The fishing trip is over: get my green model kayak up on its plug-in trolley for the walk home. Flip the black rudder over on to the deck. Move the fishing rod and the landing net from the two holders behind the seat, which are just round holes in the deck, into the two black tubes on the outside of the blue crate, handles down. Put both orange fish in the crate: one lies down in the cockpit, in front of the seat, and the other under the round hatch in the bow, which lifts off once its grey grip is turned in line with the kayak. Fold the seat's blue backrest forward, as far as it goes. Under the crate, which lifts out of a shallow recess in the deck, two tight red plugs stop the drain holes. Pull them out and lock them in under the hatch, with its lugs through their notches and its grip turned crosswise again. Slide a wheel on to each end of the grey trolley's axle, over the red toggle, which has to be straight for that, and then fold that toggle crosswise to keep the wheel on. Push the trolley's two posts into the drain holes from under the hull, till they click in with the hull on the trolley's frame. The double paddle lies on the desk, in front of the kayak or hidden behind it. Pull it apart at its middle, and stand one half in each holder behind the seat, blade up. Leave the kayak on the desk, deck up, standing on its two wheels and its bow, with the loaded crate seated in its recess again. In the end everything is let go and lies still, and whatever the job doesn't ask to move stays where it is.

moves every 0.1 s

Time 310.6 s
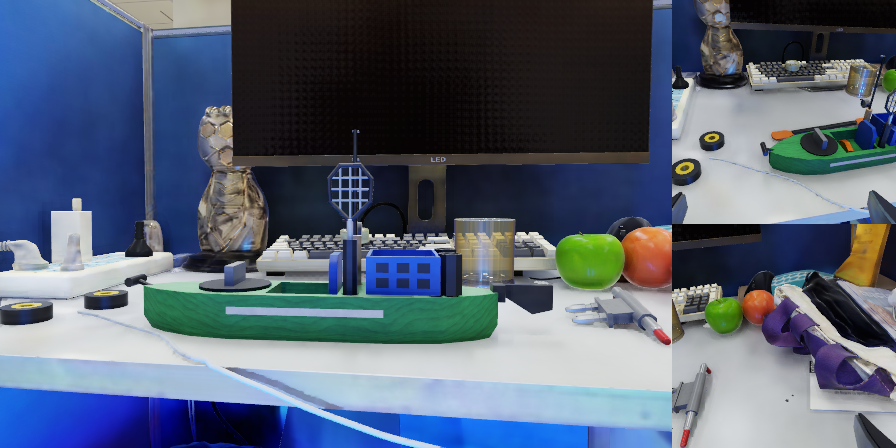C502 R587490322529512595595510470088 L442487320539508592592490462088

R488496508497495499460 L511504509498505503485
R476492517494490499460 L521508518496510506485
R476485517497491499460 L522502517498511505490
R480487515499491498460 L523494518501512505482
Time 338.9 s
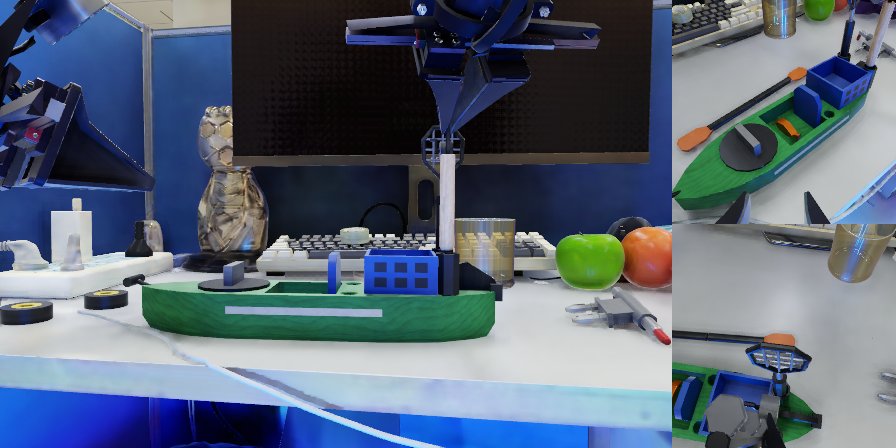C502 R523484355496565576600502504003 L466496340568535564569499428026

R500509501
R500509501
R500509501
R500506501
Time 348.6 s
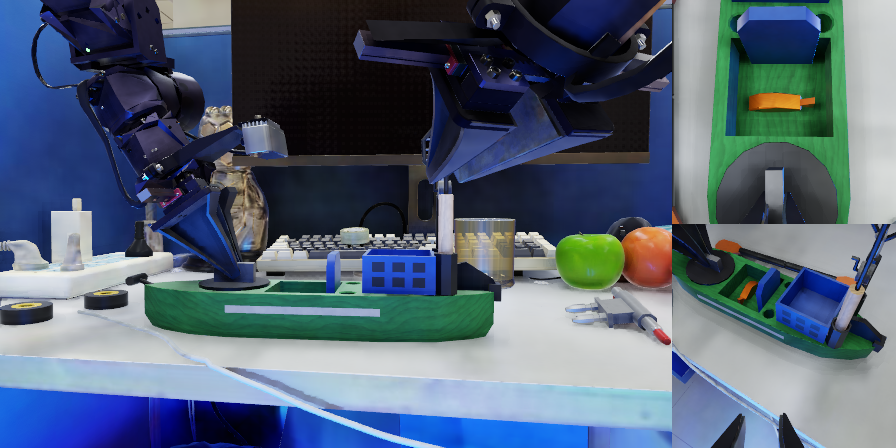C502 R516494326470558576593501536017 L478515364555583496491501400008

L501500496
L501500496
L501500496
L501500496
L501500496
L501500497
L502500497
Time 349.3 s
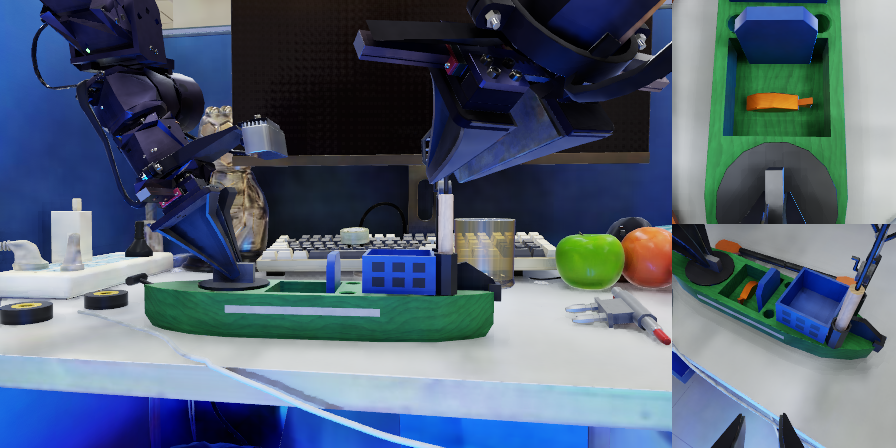C502 R516494326470558576593501536017 L478515364555583495491500400008

L502500498
L501500498
L501500497
L501500497
L502500498
L501500498
L501500497
L502499497499502499493
L501499497499504499493
L501490498499503499493
L501481498
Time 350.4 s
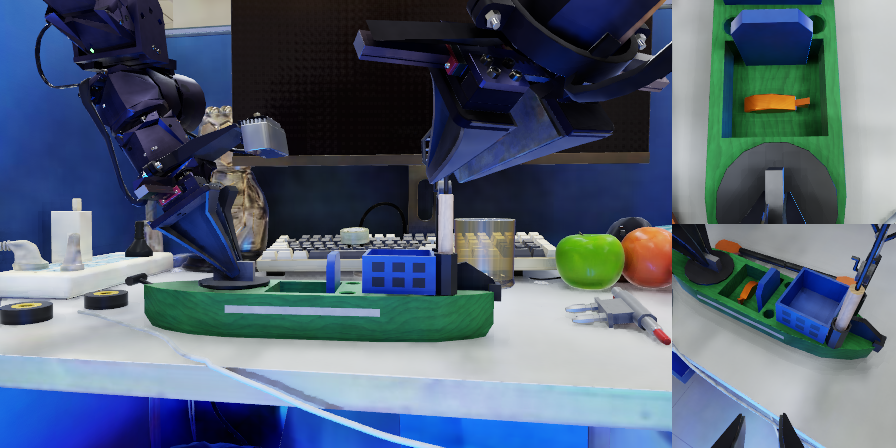C502 R516494326470558576593501536017 L478513364555583493489499401008

L488475496500496499493
L475474494500491499493
L465478495501487498493
L463484497501485498493
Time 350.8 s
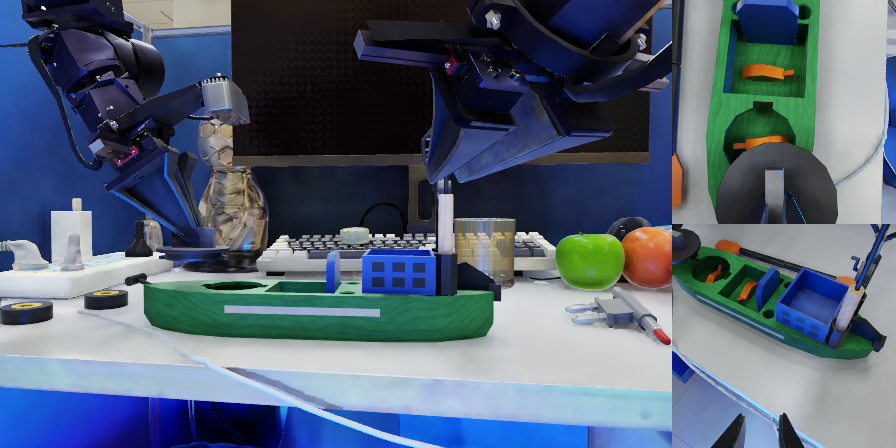C502 R516494326470558576593501536017 L468506361555583498500498400008

L465489497501485499493
L467495497502486499493
L466501497502486499493
L466506498502486499493
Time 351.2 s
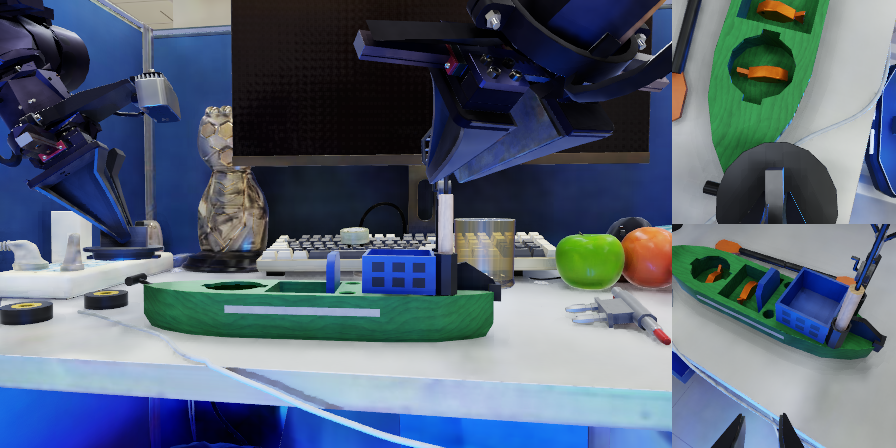C502 R516494326470558576593501536017 L456506358555583506515497401008

L468510499502486500493
L471513500503487500493
L475514500503489500493
L485507503503493500493
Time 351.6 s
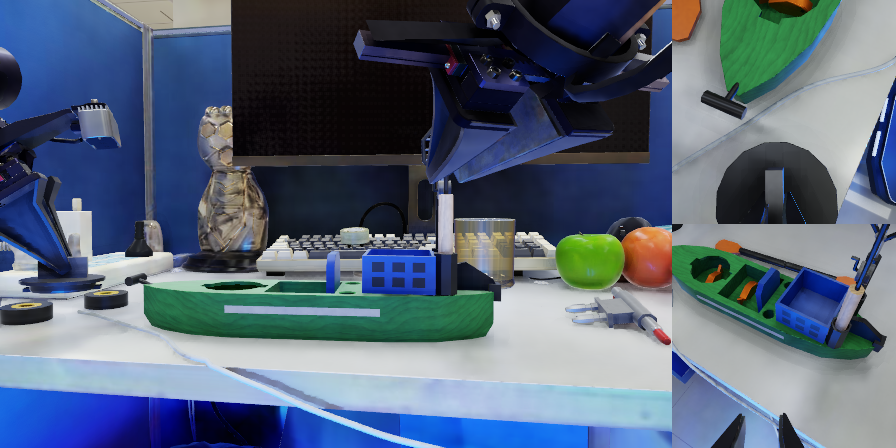C502 R516494326470558576593501536017 L444513356553583515532497405008

L494499504503497500493
L500496504
L499504503
L498511502
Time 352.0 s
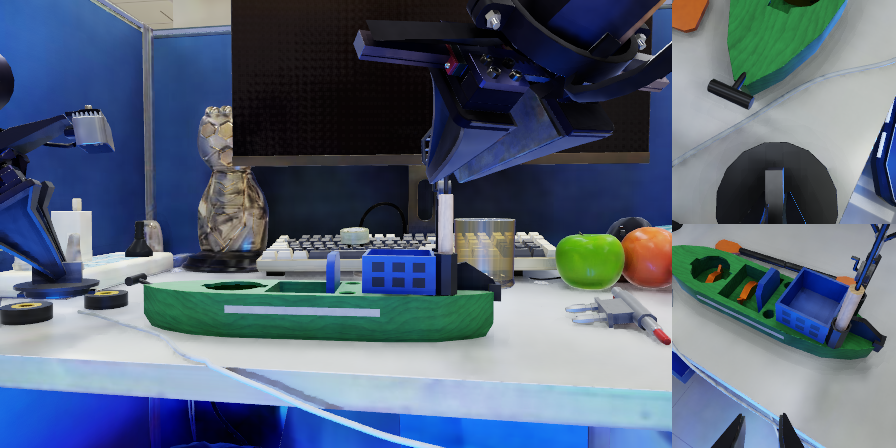C502 R516494326470558576593501536017 L443514356553583517533499406008

L498514502
L498513503
L499509503
L500507503
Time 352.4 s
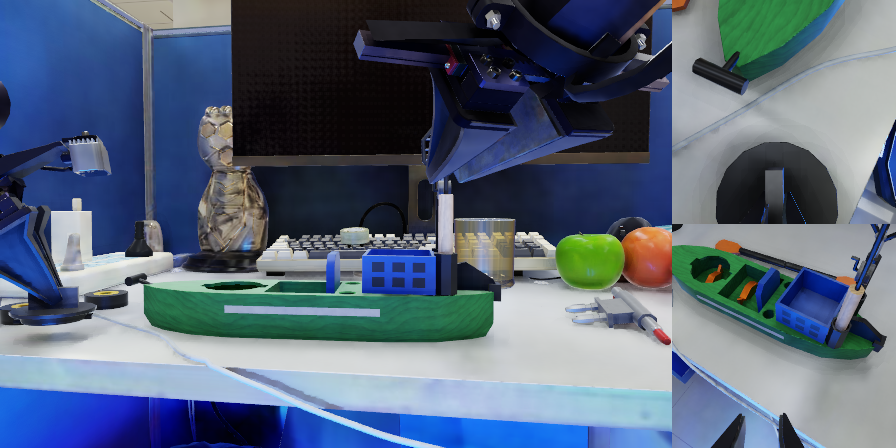C502 R516494326470558576593501536017 L443519356552583517534498406008

L500506503
L500507503
L500507502
L500507502
